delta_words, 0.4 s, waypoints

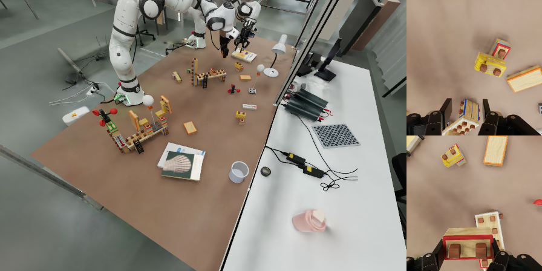R 195 627 1273, 10 96 27, 27 24 -93, 64. L 353 689 1476, -28 87 -40, 85 4 -52, 47. Camera 860, 5 80 60, 100 -6 0

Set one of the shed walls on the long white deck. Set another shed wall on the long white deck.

R right 16 down 101 away 2 tipnear 17 ccw 9 tipleft 6 close 40 L right 0 tipaway 0 close 1
